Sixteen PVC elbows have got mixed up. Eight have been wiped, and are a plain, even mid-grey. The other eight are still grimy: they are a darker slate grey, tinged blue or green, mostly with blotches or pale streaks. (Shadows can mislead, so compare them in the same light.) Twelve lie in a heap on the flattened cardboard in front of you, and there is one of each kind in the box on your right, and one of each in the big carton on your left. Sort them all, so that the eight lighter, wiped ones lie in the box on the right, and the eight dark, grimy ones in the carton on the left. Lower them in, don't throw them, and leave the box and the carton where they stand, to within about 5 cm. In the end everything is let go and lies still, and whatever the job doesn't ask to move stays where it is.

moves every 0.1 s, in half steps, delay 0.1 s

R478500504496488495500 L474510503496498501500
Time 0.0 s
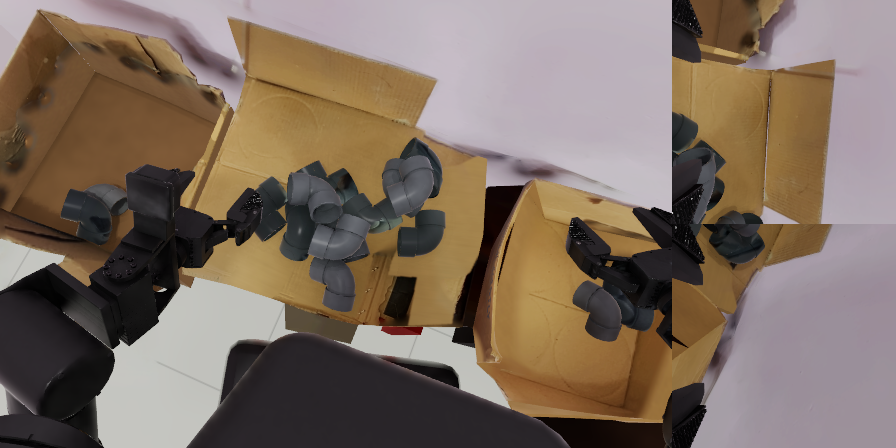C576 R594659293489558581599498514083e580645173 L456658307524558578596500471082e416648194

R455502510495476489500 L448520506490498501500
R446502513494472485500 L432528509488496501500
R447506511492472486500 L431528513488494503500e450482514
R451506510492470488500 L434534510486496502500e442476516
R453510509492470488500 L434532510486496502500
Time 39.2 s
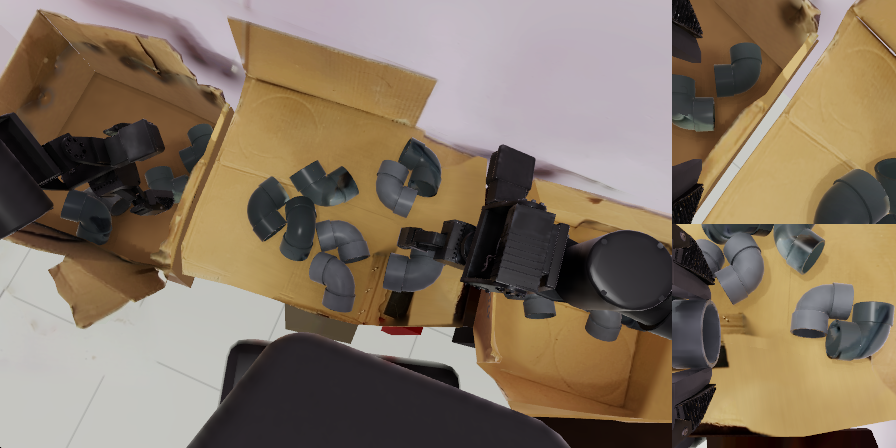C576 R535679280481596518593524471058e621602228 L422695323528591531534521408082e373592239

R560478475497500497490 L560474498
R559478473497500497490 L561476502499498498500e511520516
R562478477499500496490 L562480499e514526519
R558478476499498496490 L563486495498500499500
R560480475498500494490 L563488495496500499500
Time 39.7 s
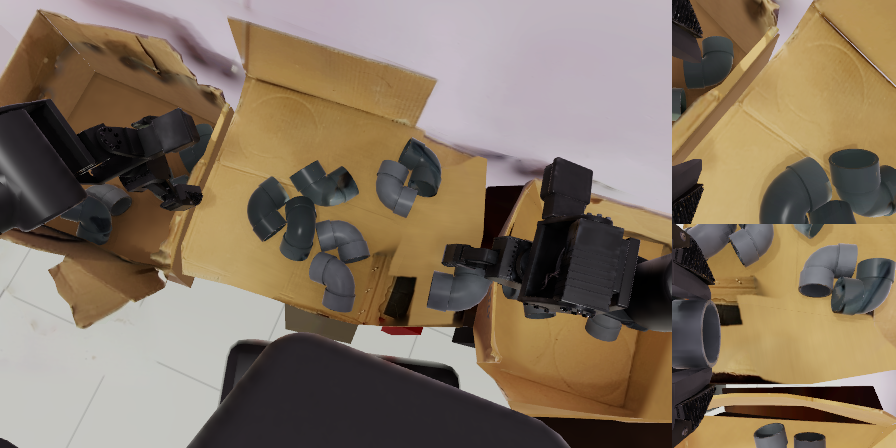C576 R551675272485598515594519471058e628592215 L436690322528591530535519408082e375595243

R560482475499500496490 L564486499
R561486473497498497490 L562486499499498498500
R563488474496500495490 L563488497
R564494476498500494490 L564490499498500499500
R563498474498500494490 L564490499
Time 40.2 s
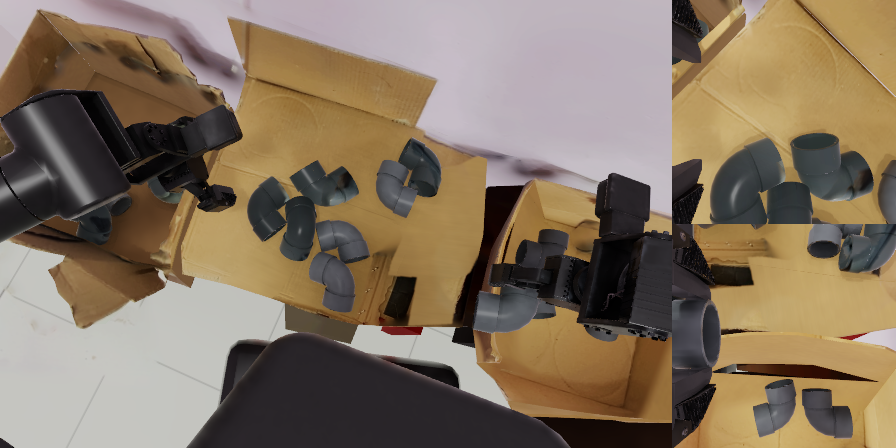C576 R565672264488599511594515471058e630583202 L449689321527592529537517409082e380600250

R563506474496500495490 L562490499498498499500
R563512474 L562492497
R561524473496500495490 L562494497
R558534471494500493490 L562498497498500499500
R547544475495500495490 L560502494
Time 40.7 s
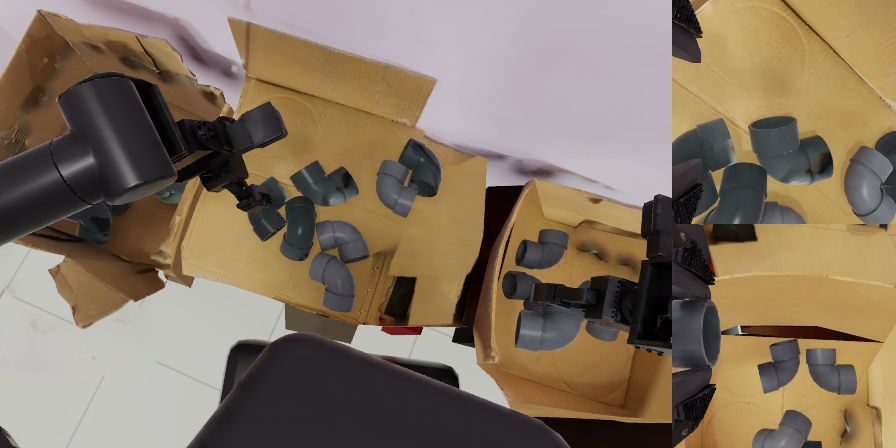C576 R583676257493599508595510471058e630577192 L466687320527592527538515409082e390607259

R545550477495500495490e500490500 L561502495498498499500
R537556477495500497490e500496508 L560506494
R536558482496500495490 L562506493497498497500
R529560484495500495490 L558510492
R524564483 L558512492496498499500
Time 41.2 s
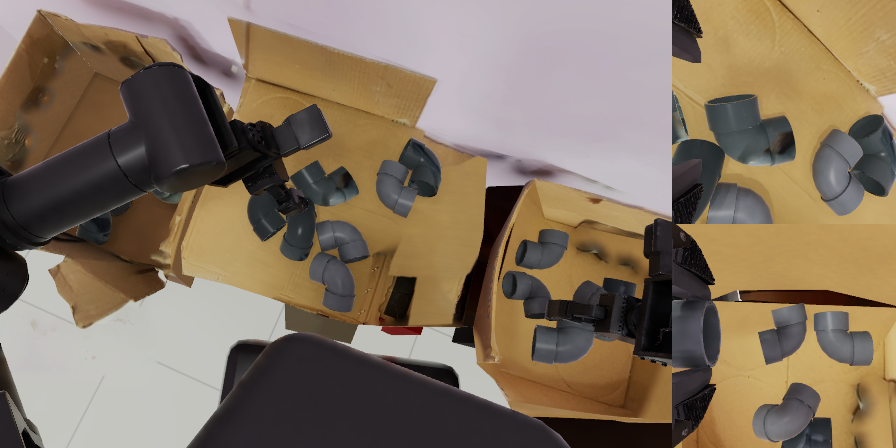C576 R594689252497600504596504471058e630577193 L481689319527593525540513409082e401614265

R514538490 L535508492e526498520
R512532490497500497490 L532506495e517490518
R513538496 L528508503
R512540492498500499490 L538508494
R509522493 L521504494
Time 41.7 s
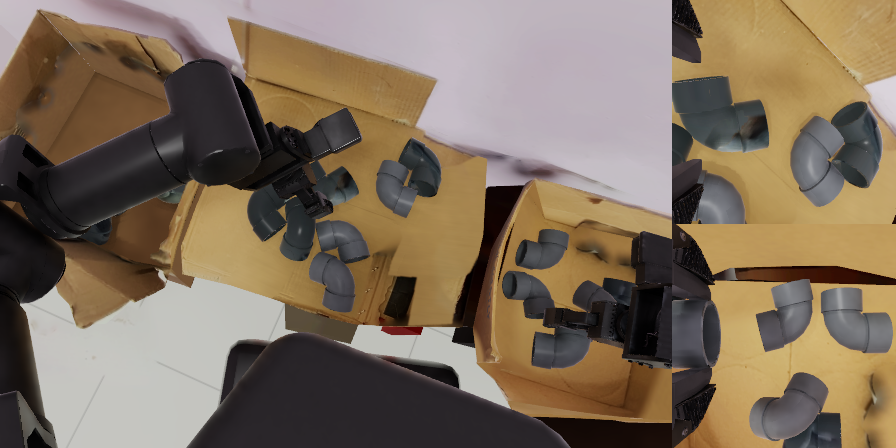C576 R598701249499600502596502471058e630581196 L491692317527593524540512409082e409616270

R505518496 L516504498e508486512
R506520498 L516504500e509482516
R505520496498500499490 L515504500498500501500
R504516499 L515502500
R504512499 L512500499
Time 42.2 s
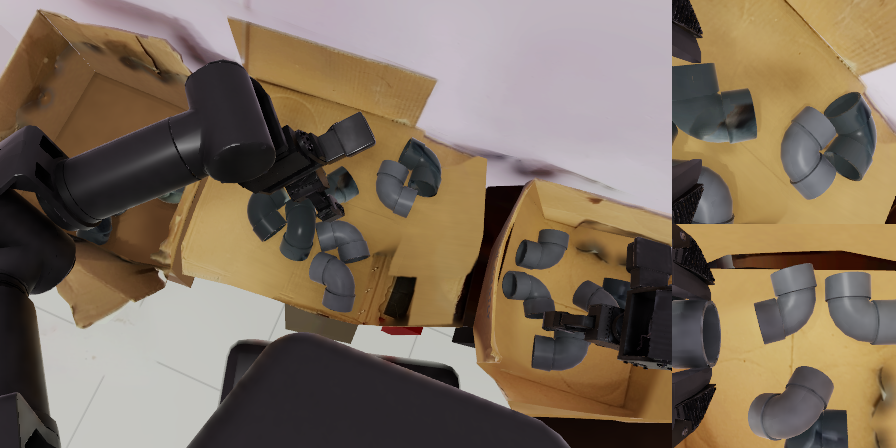C576 R600705248499600501596501471058e630583197 L494693316527593523540511409082e412616272

R504512499 L510502499
R502512499 L510502499e503482512
R502512499 L512502499e502478514
R502510499 L507500502
R500506500 L502500501
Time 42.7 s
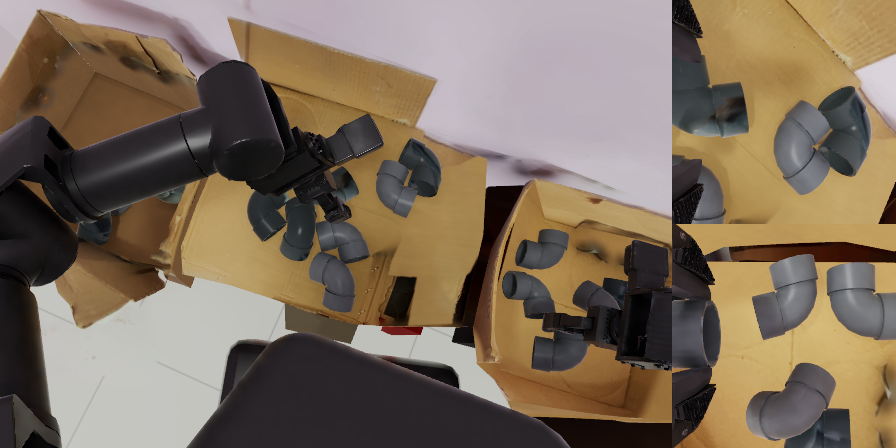C576 R601709247500600500596500471058e630585198 L497694316527593523540510409082e414614274

hold
hold
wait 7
R500526500 L508526508
R500556500 L516552514
R500568492 L516566512
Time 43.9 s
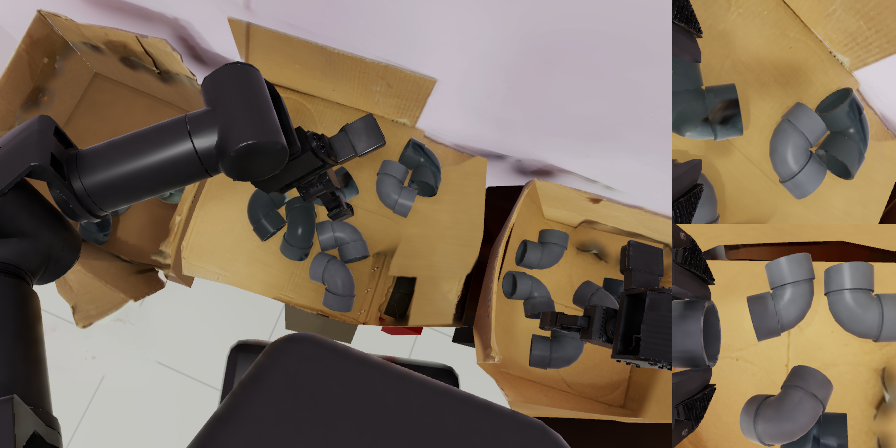C576 R601713249499600501596501471058e630587200 L499697318528593523541511409082e415614274

R504568491 L515568510
R504558493 L513560511
R504548493 L512552507
R505534495 L510538506500498500492
R505526495 L507528502500498500492
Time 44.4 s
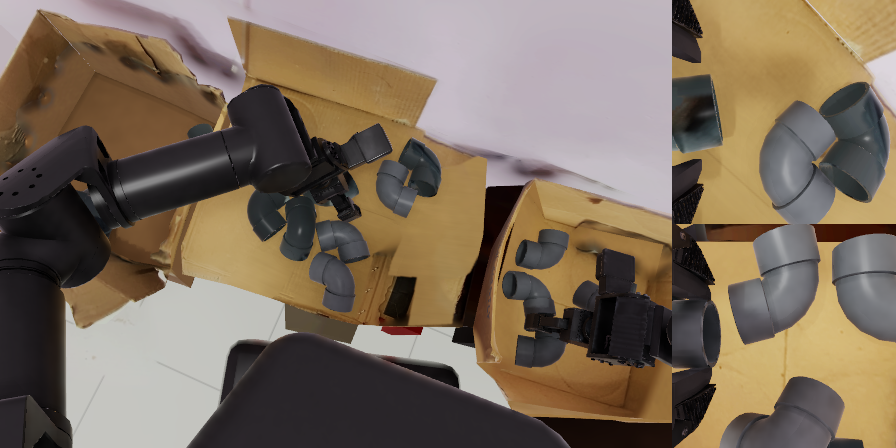C576 R601727248499600501596501471058e628596205 L503711321528593523541511409082e422618274

R505514496498500499514 L502514501500500500460
R503506495498500499514 L501506498500500500460
R503500497500500500512 L500502500501500502460
R502500499500500500506 L500502500500500500460
R503500497 L500502500500500500460
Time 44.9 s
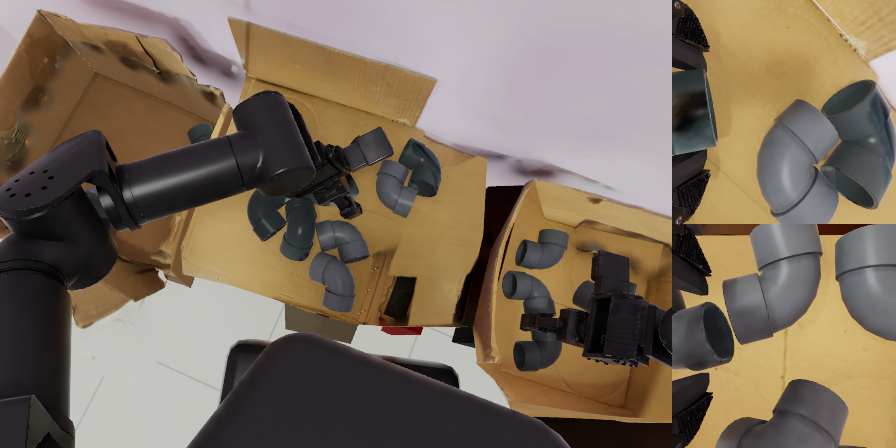C576 R601730248499600500596501471070e628598206 L504713321528593524541511409067e423619274

R505500496 L499502498500500500460
R503500497
hold
R502474499 L496474499
R500448500 L494446502
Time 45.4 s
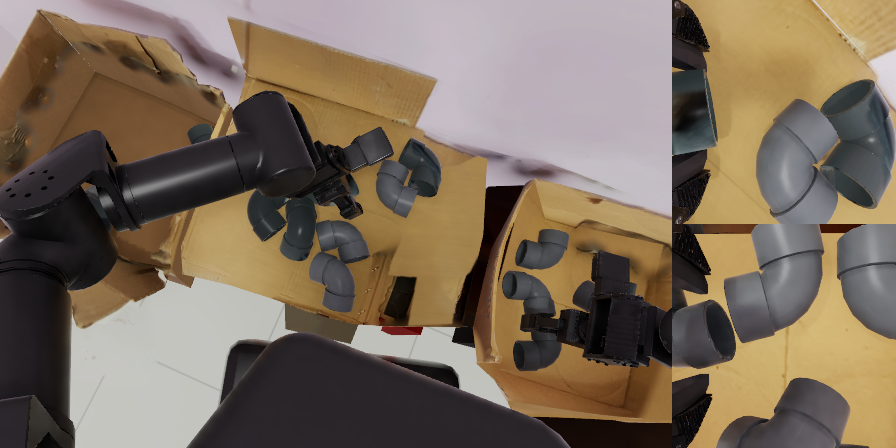C576 R601730247499600500596501471070e628598206 L504713321528593524541511409067e423619274

R490426507 L480420516501494498490
R478414510 L463412525505488495490
R468408513502498501508 L448426529507484494490
R460406513502498501508 L449438527505482495490
R458418514503496503509 L454458521503484497490
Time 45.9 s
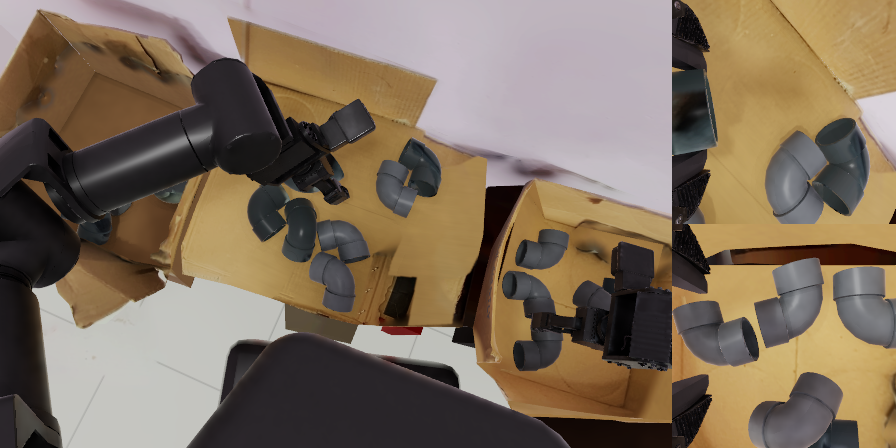C576 R597709247500600499596500470073e630587200 L494696324527592528549512414067e413614273

R460430513503496503506 L460470519505486495490
R468442511 L464480514503490495490
R461446511 L459484516503488497490
R455446510 L456482521505486495490
R461460511502498501500 L463488516503488495490
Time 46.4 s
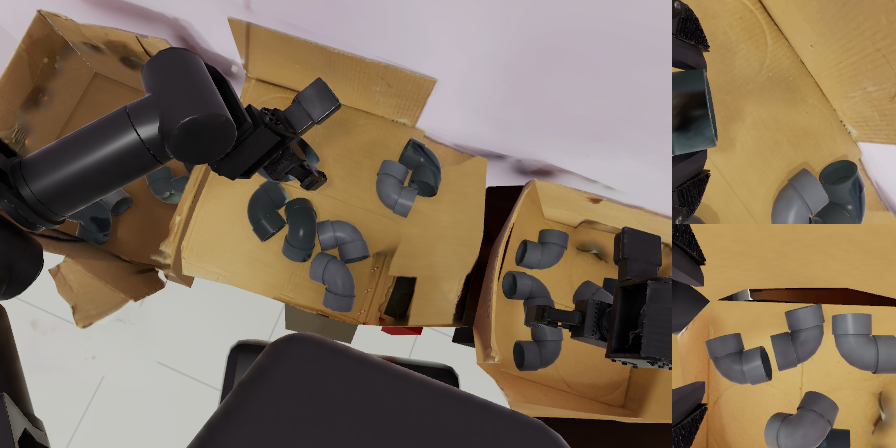C576 R587693249498600499596501471081e630582197 L483690329526590534560512421067e404612269

R462466513503496503500 L457490518503488497490
R453464511 L450490520505484495490
R442466514 L435492526505480495490
R439470513 L436494524505482495490
R437474513 L439496525505482495490
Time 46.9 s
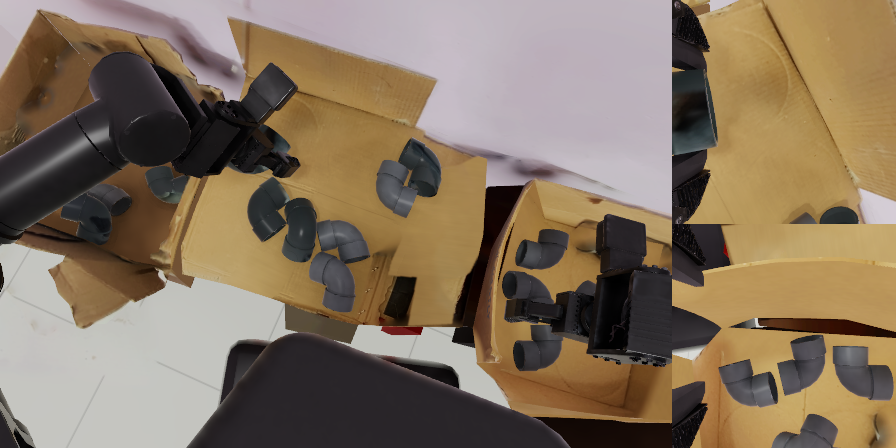C576 R577685251498600500596502472081e631582198 L471688333525589539569512429067e396611264

R437476513503496503500 L439500525505482495490
R435482512 L436502524505480495490
R437484511 L434504525505480495490
R434486510 L436506524505480495490e479504469
R435488512e484556533 L437506526505480496490e481506470
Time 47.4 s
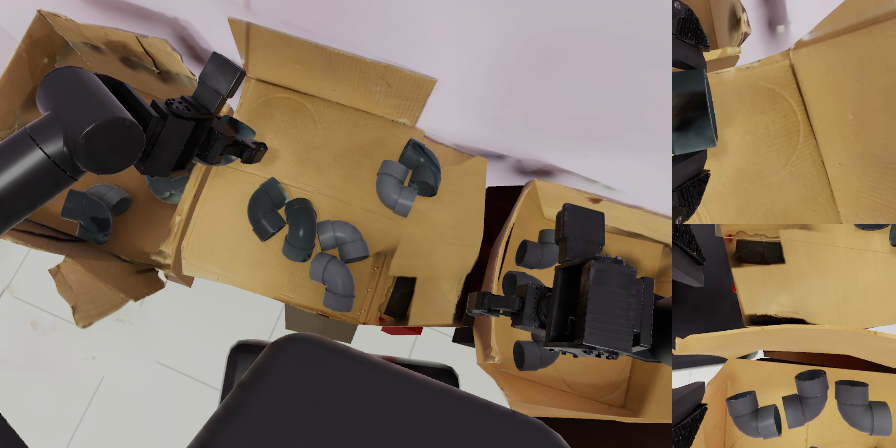C576 R561679253497600500596503474081e629591208 L453689340521585548582511444067e388609256

R434492510503498503500e481560534 L436508524505480495490
R432496509 L435510526507480494490
R434498508501498504500 L434514525505480495490
R434498508 L437516522505480495490
R436502508 L438516523505480495490
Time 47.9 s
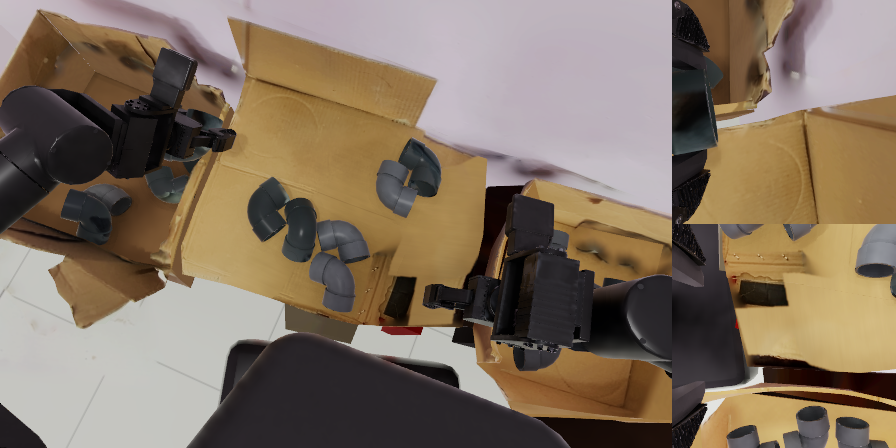C576 R544678256495600502597505475081e624604218 L437692347516582555591509460067e383609249

R436504508501498502500 L438520523505480495490
R438508507e464526558 L438522523505480496490
R438512509e463518560 L439526521505482496490
R441516510501496502500 L442528522505482495490
R440518508 L442530522505482495490
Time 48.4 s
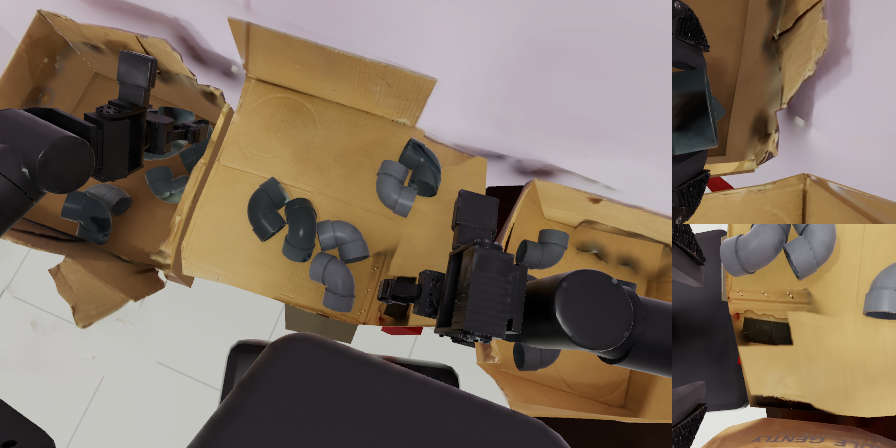C576 R528680258494600502597507476081e614614231 L421698352509579561597507476067e382611246

R444522509 L446532521505482495490
R442524508e456512550 L448534521503482495490e513530494
R444526507e455508548 L448534521503482495490e518532497
R444526509502498501500 L448534521505482495490
R450526508 L450532520505484496490
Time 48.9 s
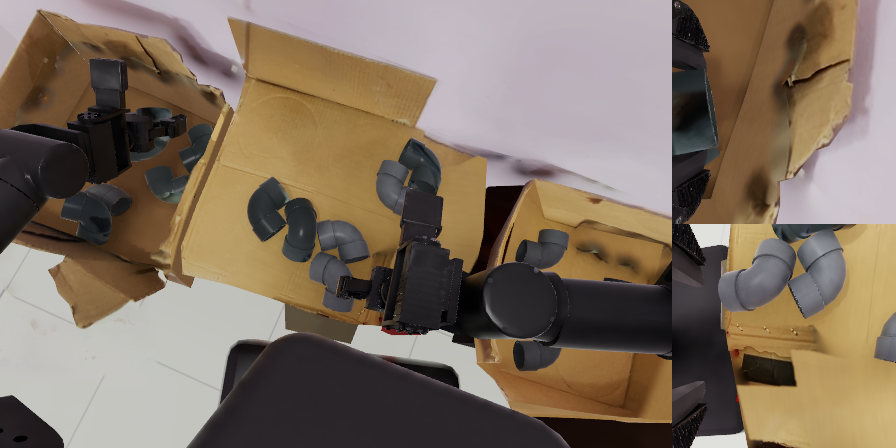C576 R513686261493600502597507477081e603619243 L407707357503577564600503492067e385616245

R458524505 L459528518503488497490
R466520503e471488537 L469520515503490497490
R480510502e485472537 L482508511504494499490
R487506506 L489504511504496499490
R482510503 L486508510501496498490
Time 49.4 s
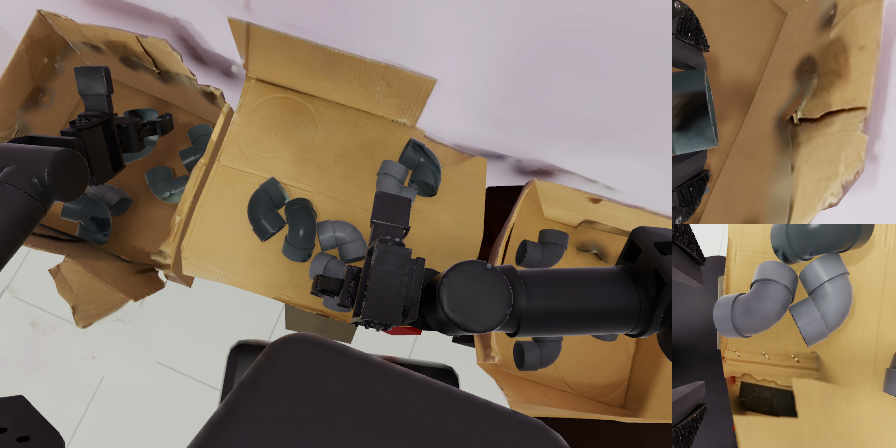C576 R505690262492600502597508477081e595619250 L398713360498575566600501501067e388620246

R480510502e482482526 L484508509501494498490
R484508502e485474529 L487502512
R490504507 L493502510
R490504503500498500500 L492502508502496499490
R488506501e489480520 L492502508
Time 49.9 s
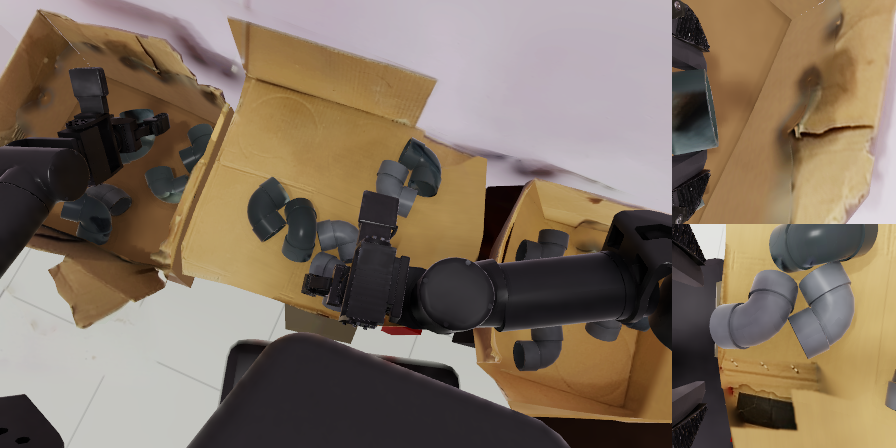C576 R501692262493600502597508478081e591616255 L395715361497575566600500504067e390621248

R488506501e486472525 L492502508
R491502505 L493500510504498499490
R494502502 L498498507
L501498504
L501496504
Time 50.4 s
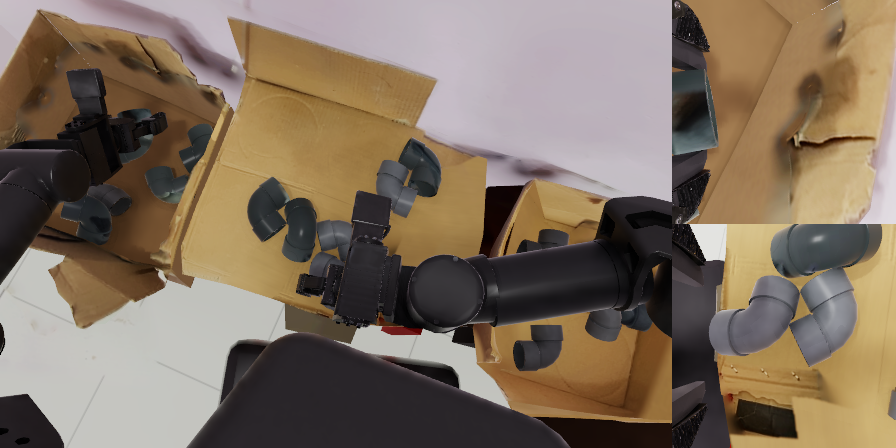C576 R500693263493600502597508478081e589613258 L393717362496574567600500506067e391622248

L501494504
L501494504
L499496504
L499496504
hold
hold
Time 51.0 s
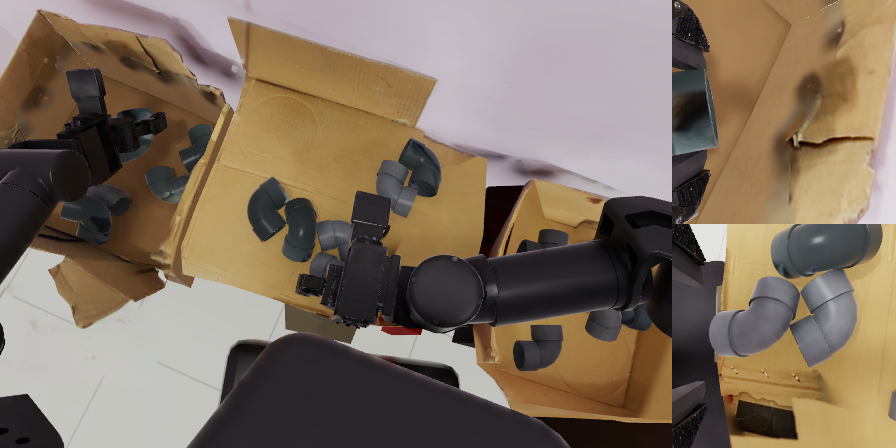C576 R499693263492600502597508478081e588614258 L393716362496574567600500506067e391622248

hold
hold
R498528501 L519508501
R496556501 L536516502
R499570496 L538524502
R497570497 L523530502
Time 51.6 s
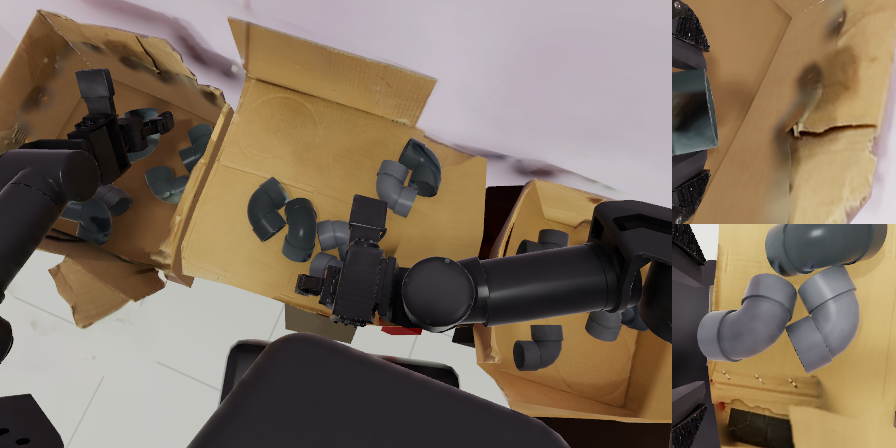C576 R498700263492600503597509478081e587616258 L398718363496574567600500506067e393624249

R497560497 L506528500
R499552496 L501524498
R499538498500500500486 L499520498
R501528498500500500486 L499518498
R501514498498500501460 L500510500500500500514
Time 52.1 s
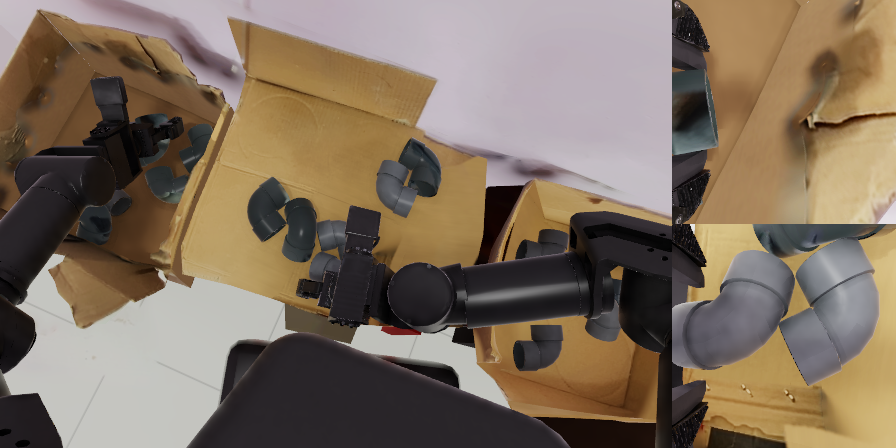C576 R497713263492600503597509478076e584620256 L399724363496574567600500506067e397627250

R499504498498500501460 L500502500500500500514
R499500498500500500460 L500500500500500500512
R500500500500500500460 L499502498500500500507
R499500498500500500460
R499500498500500500460
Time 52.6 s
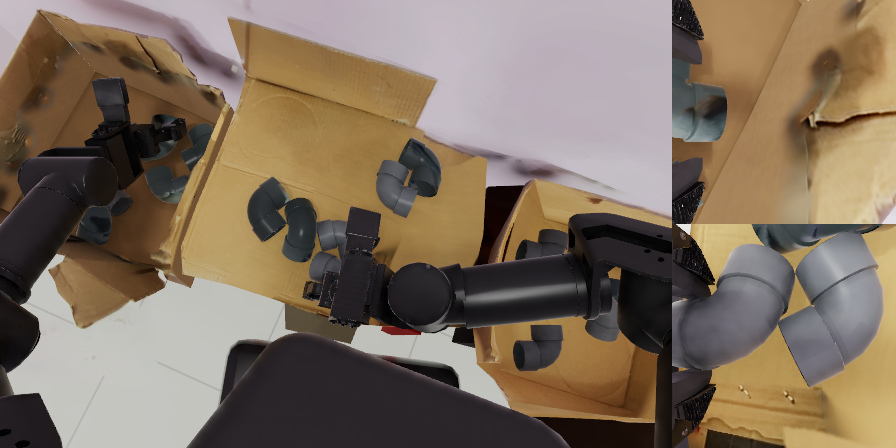C576 R497714263492600502597509478058e584621256 L400724363496574567600499506080e397627250

Re498494507
hold
R506470498 L499488490
R510442497 L500476484
R523432500501496502490 L503470481
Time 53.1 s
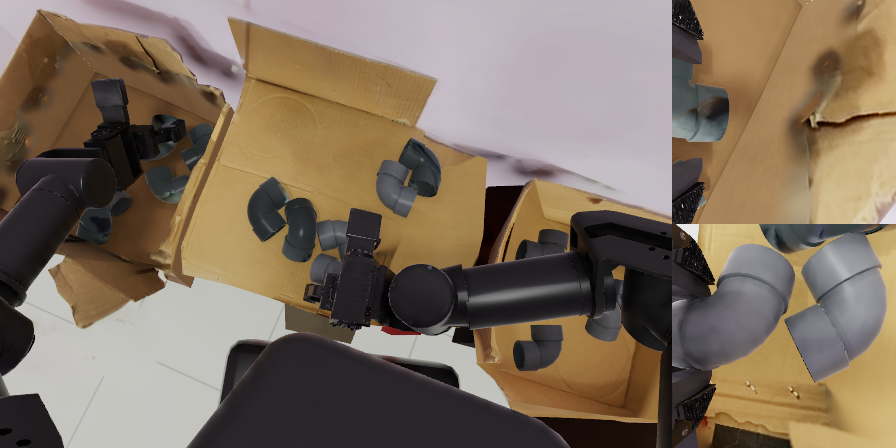C576 R498712262492600502597508478058e584620257 L400724362496574567600500506081e396627250

R536438494499492502490 L506470478
R538450494498494501490 L505476482
R542450493499492502490 L510470476498502499500
R553444489497488503490 L519460470
R559444490497488503490 L522454469494502500500
